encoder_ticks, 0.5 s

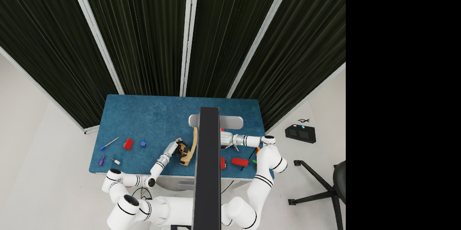R joints 60 -73 -19 -46 -128 77 46, 389 -218 132, -22 6 -97, 26 96 0, 47, tips -9 69 134, -8 136 140, -15 90 84, -33 89 79, -52 94 76. L joints -33 -113 -13 -83 70 56 -11, 363 -25 106, -3 -96 -29, 100 -4 1, 51, tips -7 58 137, -6 128 144, 5 84 86, 23 85 82, 42 91 79. Camera -11 51 1268, 48 1 -88, 4 -100 1
2728,1222,1827,1523,591,2927,2574,47,-9,69,134,-8,136,140,-15,90,84,-33,89,79,-52,94,76,1673,760,1901,1105,2841,2687,1922,51,-7,58,137,-6,128,144,5,84,86,23,85,82,42,91,79

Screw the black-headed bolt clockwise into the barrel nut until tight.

2824,1204,1848,1456,562,2901,2495,54,-9,69,134,-8,136,140,-15,90,84,-33,89,79,-52,94,76,1673,760,1901,1105,2841,2687,1922,59,-7,58,137,-6,128,144,6,84,87,23,85,82,42,91,79
